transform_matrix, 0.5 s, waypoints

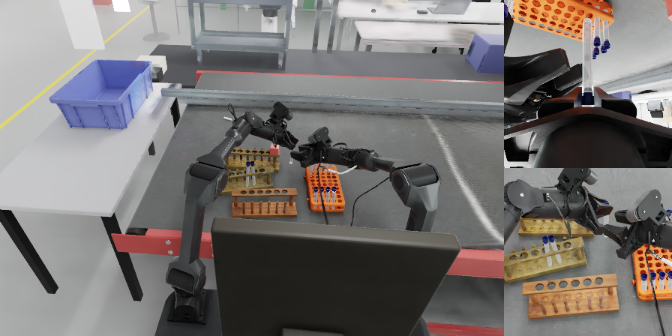R 443 -53 205, 61 73 -31, -77 64 1, 31. L 459 -31 245, 38 -74 -55, 89 45 1, 14. Camera -548 135 927, 78 -2 -63, -2 -100 0
right matrix: -0.205 -0.769 0.605 0.443 -0.232 0.639 0.733 -0.053 -0.951 0.010 -0.309 0.205; gripper: 0.031
left matrix: -0.241 0.892 0.382 0.459 0.491 0.452 -0.745 -0.031 -0.837 0.008 -0.547 0.245; gripper: 0.014

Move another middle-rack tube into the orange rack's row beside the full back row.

right matrix: -0.208 -0.764 0.611 0.457 -0.231 0.645 0.728 -0.038 -0.951 0.010 -0.310 0.205; gripper: 0.005
left matrix: -0.248 0.889 0.384 0.459 0.485 0.457 -0.745 -0.029 -0.838 0.002 -0.545 0.245; gripper: 0.008
